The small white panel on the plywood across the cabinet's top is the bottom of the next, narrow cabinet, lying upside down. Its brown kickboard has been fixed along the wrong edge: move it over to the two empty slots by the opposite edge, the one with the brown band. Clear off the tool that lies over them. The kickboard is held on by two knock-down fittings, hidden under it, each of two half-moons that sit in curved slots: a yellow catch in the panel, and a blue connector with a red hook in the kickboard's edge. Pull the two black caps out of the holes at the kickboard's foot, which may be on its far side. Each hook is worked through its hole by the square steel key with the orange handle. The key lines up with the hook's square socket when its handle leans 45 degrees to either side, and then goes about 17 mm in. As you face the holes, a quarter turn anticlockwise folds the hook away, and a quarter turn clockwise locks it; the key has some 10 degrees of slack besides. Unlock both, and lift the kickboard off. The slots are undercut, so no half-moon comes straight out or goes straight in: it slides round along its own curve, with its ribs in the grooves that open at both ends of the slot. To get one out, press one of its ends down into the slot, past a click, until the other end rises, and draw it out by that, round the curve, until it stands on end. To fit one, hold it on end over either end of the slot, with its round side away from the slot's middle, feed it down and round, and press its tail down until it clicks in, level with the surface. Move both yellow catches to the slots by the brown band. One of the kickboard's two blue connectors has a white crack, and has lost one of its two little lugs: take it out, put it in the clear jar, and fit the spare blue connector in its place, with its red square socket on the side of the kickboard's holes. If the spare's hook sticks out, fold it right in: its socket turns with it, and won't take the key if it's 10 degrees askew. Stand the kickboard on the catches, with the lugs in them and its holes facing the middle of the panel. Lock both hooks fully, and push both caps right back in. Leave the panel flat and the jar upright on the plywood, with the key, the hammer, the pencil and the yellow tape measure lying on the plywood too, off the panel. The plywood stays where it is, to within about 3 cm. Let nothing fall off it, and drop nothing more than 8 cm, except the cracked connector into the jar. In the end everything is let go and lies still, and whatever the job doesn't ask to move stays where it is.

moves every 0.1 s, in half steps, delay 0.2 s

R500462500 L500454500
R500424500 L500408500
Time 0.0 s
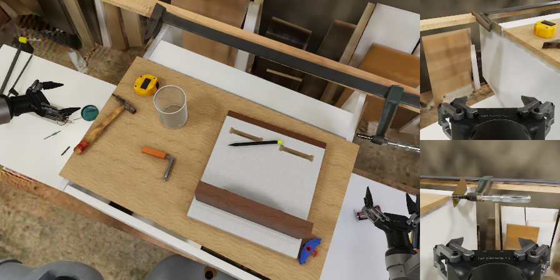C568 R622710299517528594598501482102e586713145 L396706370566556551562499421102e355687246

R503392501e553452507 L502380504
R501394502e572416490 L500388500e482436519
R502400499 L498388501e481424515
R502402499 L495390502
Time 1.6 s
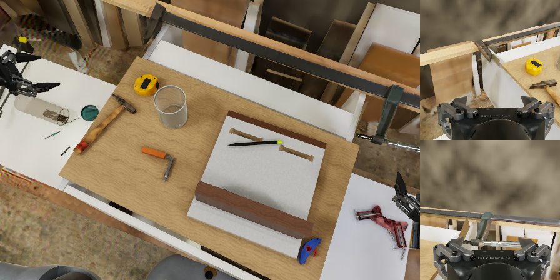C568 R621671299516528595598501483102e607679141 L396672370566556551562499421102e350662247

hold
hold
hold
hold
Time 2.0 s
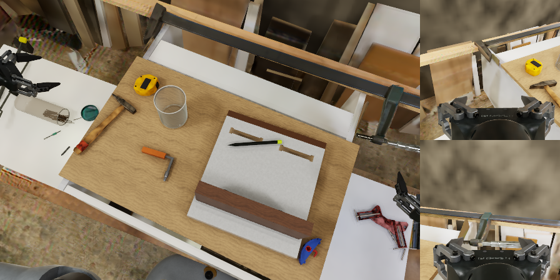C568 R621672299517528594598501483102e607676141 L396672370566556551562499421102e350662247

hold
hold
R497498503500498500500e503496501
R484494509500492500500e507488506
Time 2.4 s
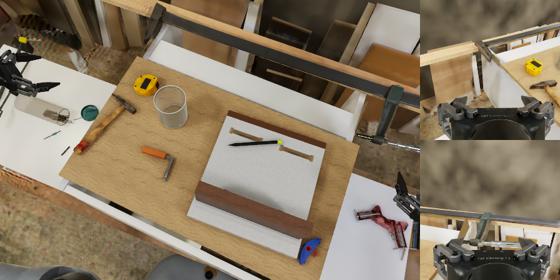C568 R622672299517528594598501482102e608676141 L396672370566556551562499421102e350661247

R467488519499484498500e513474510
R454484525499478498500e518462516
R443480525497472497500e521450517
R435478522497466497500e522440519
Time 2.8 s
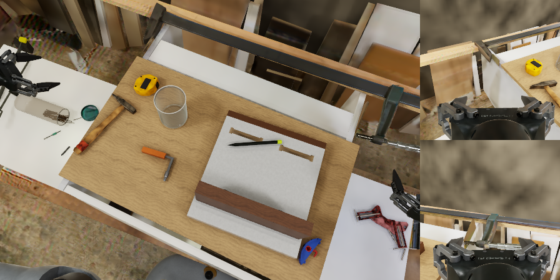C568 R615670302507528596600500493102e609671143 L396672370566556551562499421102e350661247

R433474517496464495500e520428520
R435476507493464494500e515420519
R437474496490462493500e510414517
R442474484489462494500e504408514
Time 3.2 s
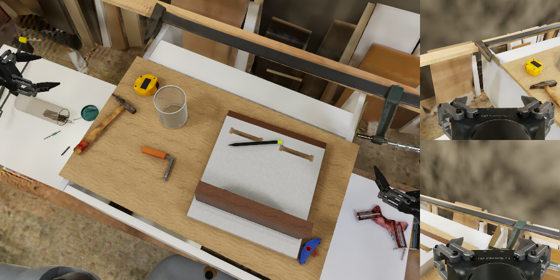C568 R601665305483532593598498519102e613658146 L396672370566556551562499421102e350661247

R458472470488464492500e494404507
R466470458487466490500e486404502
R477470449487470490500e479408498
R487466442487474490500e473412493
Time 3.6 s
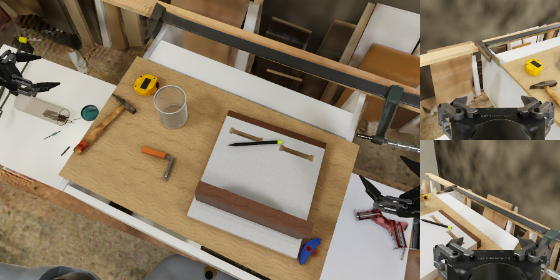C568 R588660299459540582589498546102e612641148 L396672370566556551562499421102e350661247

R496466436488478492500e467418491
R500464436488482492500e464426488
R503466437488486492500e464434488
R504468441489488494500e466444489
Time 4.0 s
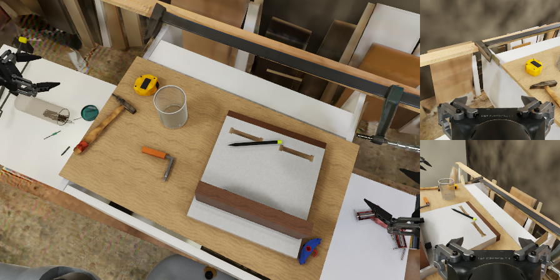C568 R585654286447550569579499562102e607625147 L396672370566556551562499421102e350661247

R506474449491490495500e469456490
R508480464494494496500e477468493
R505488478e485482496
R505494491e494492496
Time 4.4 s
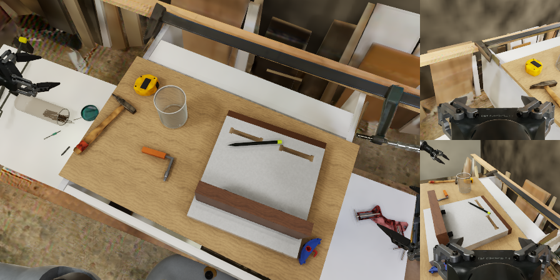C568 R585648276444556561574500568102e601616145 L396672370566556551562499421102e350661247

hold
hold
hold
hold
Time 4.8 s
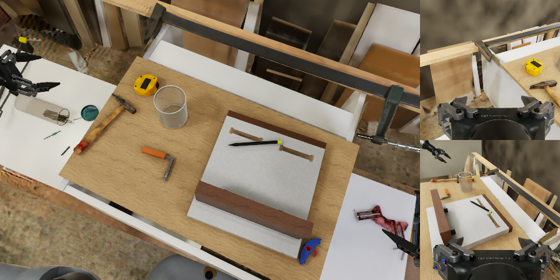C568 R585648275444556561574500568102e600615144 L396672370566556551562499421102e350661248

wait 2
L512500503500502500500e501500506
L549496507500510496500e504500523
L603492509500522491500e510500546
L651488509500532491500e517498567
L691480500500538489500e525490585
L724468481500546489500e533480599
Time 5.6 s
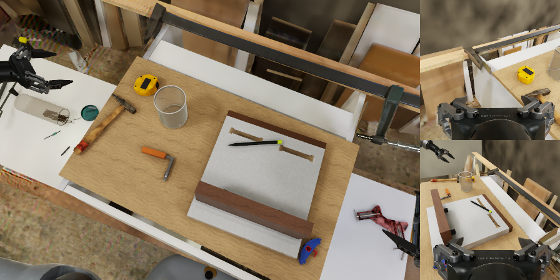C568 R585648275444556561574500568102e600615144 L414670371575552542551497414102e352660256

L744462457499552492500e546464607
L752454431499556494500e557446613
L748456404497556499500e568426608
L732462381496554506500e578402596
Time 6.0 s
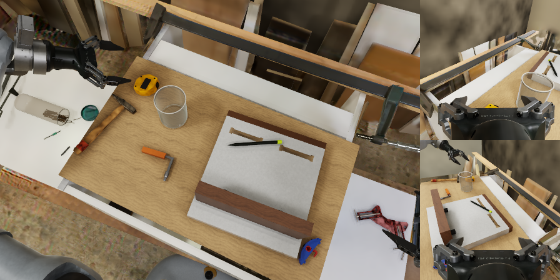C568 R585648275444556561574500568102e600615144 L463661364588545512517493402102e361652276

L707470361498550514500e588382579
L676486355498544521500e593366555
L642500357500536524500e598354528
L607518373500526530500e600346499
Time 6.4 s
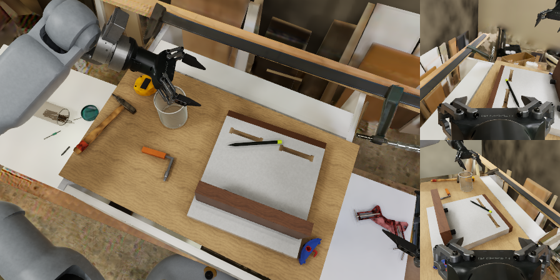C568 R585648275444556561574500568102e600615144 L507654337583551479482490402102e378631291

L574532397502516534500e601346472
L545536425505504535500e598352445
L519538454509494535500e592364422
L500532480512486532500e586378404
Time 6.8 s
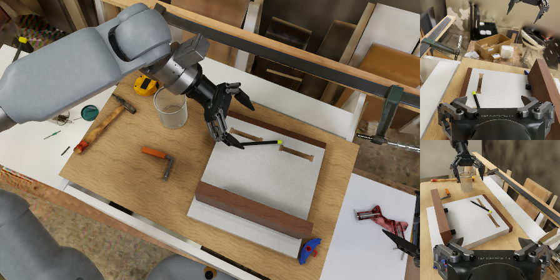C568 R585648275444556561574500568102e600615144 L526658314567567470472485405102e398601288

L485522505512478527500e580396394
L473512523515474524500e572416391
L467500534517474519500e563434395
L466492537515474513500e553452404
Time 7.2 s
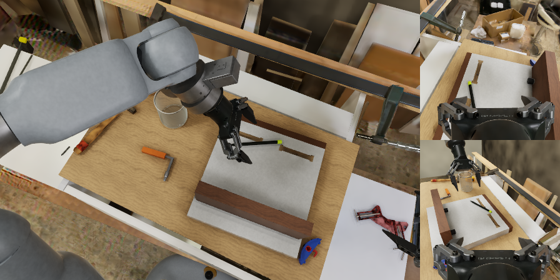C568 R585648275444556561574500568102e600615144 L525662313556581484488489401102e414580270

L466488537513476510500e543466419
L472488530511482506500e530478440
L482490519506490504500e517488464
L491496509e507496486
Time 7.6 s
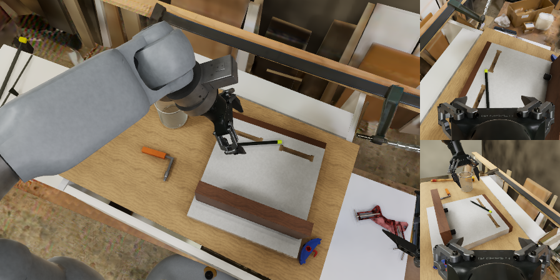C568 R585648275444556561574500568102e600615144 L519660319552585500504498400102e423572254

L496498502
hold
hold
hold
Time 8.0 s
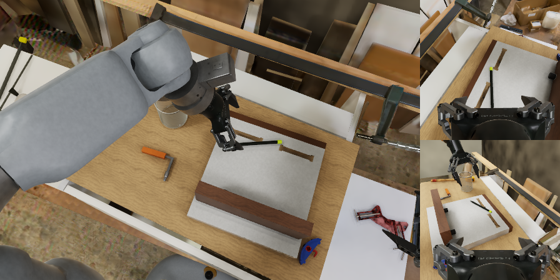C568 R585648275444556561574500568102e600615144 L518659320551586502506499400102e425571251

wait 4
L503522501500500500460
L507542501500500500460
L506550499500500500460
L504528498500500500464e489506520
L504522498500500500476e486508522
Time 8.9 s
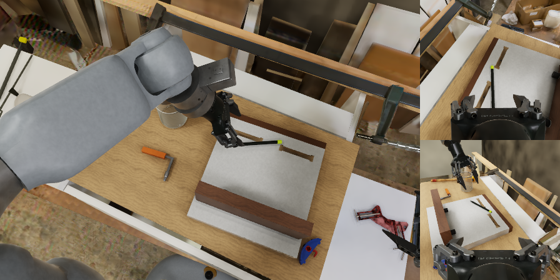C568 R585648275444556561574500568102e600615144 L519665321551586502506499400062e425571253

L506522499500502500487
L505524496
L505518498
L506516499
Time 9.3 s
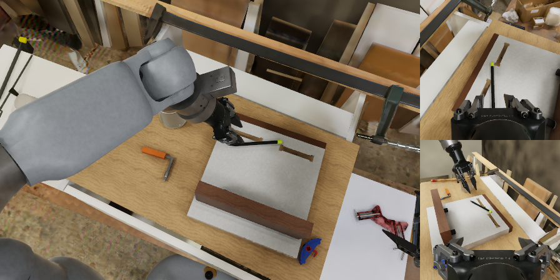C568 R585648275444556561574500568102e600615144 L520670321551586502506499400039e424572256

L506516499e492506517
L504516498e490506517
L504516498
L504510498
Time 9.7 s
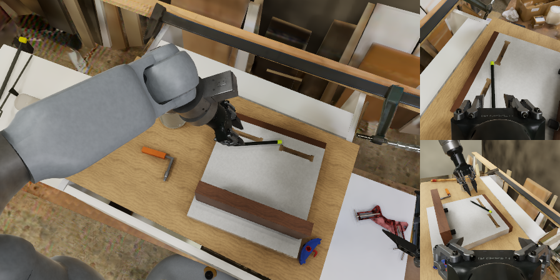C568 R585648275444556561574500568102e600615144 L520672321551586502506499400039e424573258

L502504499
hold
hold
L518518501500498500489
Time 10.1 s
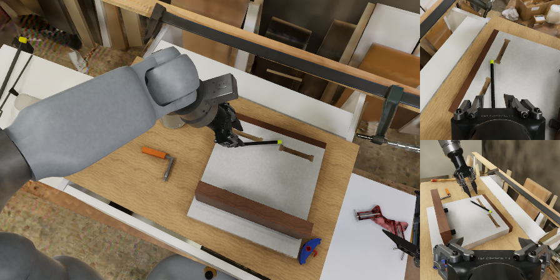C568 R585648275444556561574500568102e600615144 L520674321551586502506499400039e425573259

L529530502500496500489
L528536498500496500492
L522528499
L516524497e501510526
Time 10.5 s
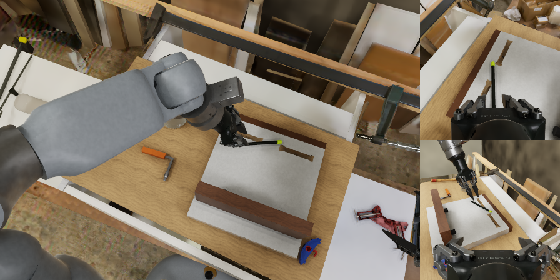C568 R585648275444556561574500568102e600615144 L524678321551586504508499400029e427573262

L514520498e497512528
L511516500
L511514500
L509512500
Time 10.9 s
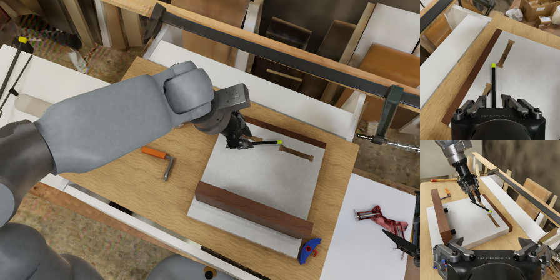C568 R585648275444556561574500568102e600615144 L527682321551586504508499400028e428575265

L509512500
L509512500
L508510499e495508518
L504504500500500500472e491508515
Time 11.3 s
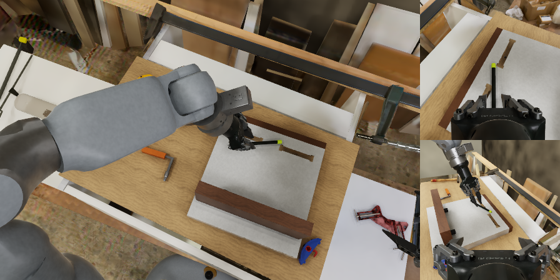C568 R585648275444556561574500568102e600615144 L528684321551586504509499400028e429575267

L502502499500500500472
L502500499500500500481
L502500499500500500493
L500500500500500500493
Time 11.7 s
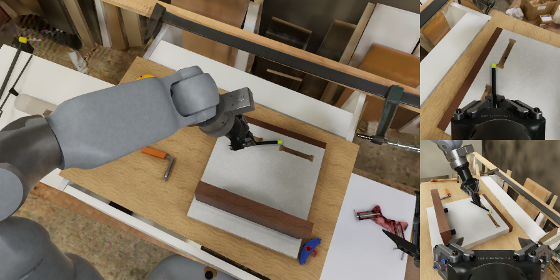C568 R585648275444556561574500568102e600615144 L529685321551586504509499400007e428576268

L500500500500500500493
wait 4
L497468499
L497436499
L490402498504502498493
L479394492505504498493
L465390485505506498493
